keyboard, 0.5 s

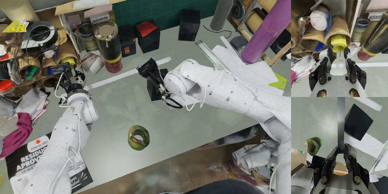R 66 780 392, -21 93 30, 72 -6 69, 18. L -322 771 492, -38 17 91, 92 0 38, 31. Camera 990, 0 91 42, 100 0 0

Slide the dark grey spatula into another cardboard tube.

R> a20 r8 s14 i1 q9 l2 x18 L> d18 s43 e5 j1 x1
